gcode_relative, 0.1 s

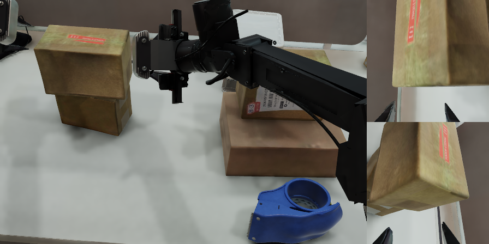R 499 94 202, 48 77 -42, 62 4 78, 45. L 522 344 227, 55 -62 -56, -70 2 -71, 45. Camera -117 10 623, 73 1 -69, 5 -100 3

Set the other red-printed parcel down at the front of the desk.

T1 G91 G1 X0.9 Y2.3 Z-2.0 A0.1 B0.0 C0.3 S45.1
T2 G91 G1 X0.4 Y1.1 Z-3.4 A-0.1 B0.1 C0.0 S45.2
